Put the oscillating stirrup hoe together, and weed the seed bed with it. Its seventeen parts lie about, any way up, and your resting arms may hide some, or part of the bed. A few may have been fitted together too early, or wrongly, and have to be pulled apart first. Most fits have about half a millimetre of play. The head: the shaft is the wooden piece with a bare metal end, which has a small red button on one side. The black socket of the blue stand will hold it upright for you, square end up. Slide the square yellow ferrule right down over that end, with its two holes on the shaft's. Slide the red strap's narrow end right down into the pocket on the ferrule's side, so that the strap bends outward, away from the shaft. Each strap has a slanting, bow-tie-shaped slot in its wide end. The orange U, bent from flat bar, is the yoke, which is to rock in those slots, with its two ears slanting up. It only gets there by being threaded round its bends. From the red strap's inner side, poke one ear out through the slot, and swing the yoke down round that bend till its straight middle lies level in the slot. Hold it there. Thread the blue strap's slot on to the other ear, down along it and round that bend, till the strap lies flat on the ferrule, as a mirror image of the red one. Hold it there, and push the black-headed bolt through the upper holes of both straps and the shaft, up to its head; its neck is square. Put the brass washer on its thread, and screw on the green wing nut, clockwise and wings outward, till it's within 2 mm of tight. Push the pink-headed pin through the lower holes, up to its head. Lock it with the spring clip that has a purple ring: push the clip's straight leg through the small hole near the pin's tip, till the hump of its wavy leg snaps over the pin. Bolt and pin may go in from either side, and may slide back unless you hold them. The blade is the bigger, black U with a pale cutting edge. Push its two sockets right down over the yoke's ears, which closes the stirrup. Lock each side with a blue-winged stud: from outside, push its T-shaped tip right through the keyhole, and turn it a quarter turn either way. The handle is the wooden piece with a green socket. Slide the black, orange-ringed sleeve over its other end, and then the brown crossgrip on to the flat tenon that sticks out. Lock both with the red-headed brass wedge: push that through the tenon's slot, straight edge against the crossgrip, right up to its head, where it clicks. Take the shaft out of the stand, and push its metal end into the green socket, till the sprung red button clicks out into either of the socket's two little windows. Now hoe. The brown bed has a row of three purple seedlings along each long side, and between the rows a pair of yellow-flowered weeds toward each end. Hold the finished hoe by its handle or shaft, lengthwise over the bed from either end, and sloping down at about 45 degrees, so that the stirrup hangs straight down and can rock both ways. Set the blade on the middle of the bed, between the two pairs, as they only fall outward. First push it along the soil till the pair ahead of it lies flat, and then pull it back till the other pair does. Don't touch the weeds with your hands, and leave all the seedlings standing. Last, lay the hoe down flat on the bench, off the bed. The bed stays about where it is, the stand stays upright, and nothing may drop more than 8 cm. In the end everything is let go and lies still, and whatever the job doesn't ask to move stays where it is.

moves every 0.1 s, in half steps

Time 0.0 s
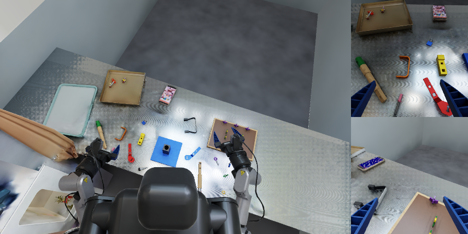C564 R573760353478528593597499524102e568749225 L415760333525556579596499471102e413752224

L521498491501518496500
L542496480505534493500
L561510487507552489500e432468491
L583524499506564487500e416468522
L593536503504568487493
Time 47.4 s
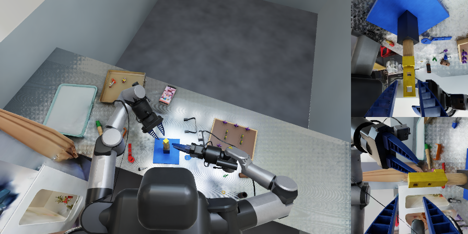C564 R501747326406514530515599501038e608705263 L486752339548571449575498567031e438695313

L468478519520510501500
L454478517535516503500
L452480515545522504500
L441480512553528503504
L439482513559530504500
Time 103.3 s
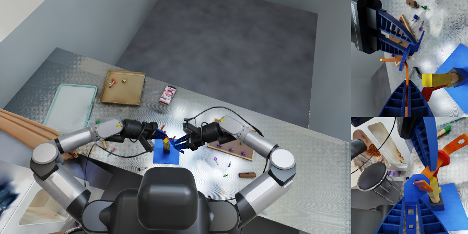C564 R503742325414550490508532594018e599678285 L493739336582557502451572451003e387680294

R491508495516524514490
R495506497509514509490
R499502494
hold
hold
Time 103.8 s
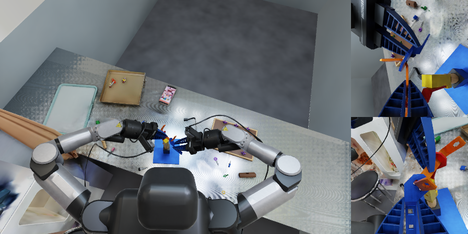C564 R502743324411546500514527595018e603680279 L493739336582557502451572451003e387680294

hold
R496502501507510505490
R492506501514518510490
R492506499516522514490
R492506499516522514490
R490506499516524514490
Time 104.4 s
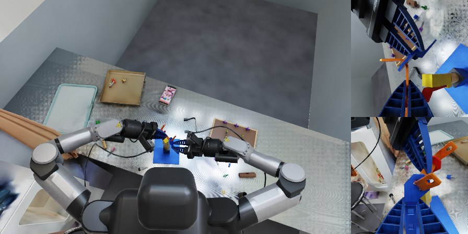C564 R500744326409535522528515595018e608686271 L493739336582557502451572451003e387680294

R490506501517526518490
R490506501517526520490
R488506502517526520490
R488504504517526520490
R490504503517528520490
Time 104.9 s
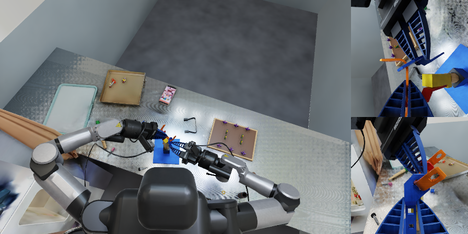C564 R497745327413515547548503588018e608710254 L493739336582557502451572451003e387680294

R491502505517528522490
R491500505517526522490
R493500507517524520490
R493500509517524518490
R495500507512518512490
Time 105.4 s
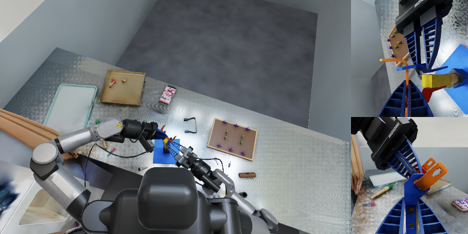C564 R495746329425493565566498575018e592736233 L493739336582557502451572451003e387680294

R495498507510516513490
R493498509516520514490
R493500507512516514490
R497500505503508508490
hold
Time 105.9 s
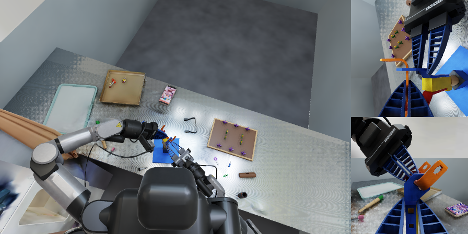C564 R494745331434481573574498567018e578744224 L494739336582557502451572451003e387680294

hold
hold
hold
R500500502500500502490 L500502500
R502502502 L502502502501500504498
R502502502501500504490 L503502504501500508498
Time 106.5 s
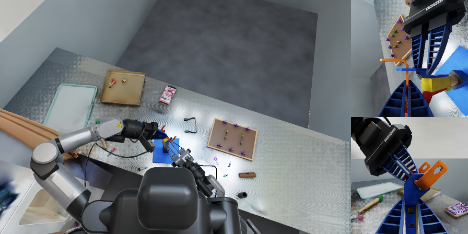C564 R494746331434480573574498567018e578745224 L494739336581559502450571451003e388680294

R505502503 L503502504501500508498
hold
hold
hold
hold
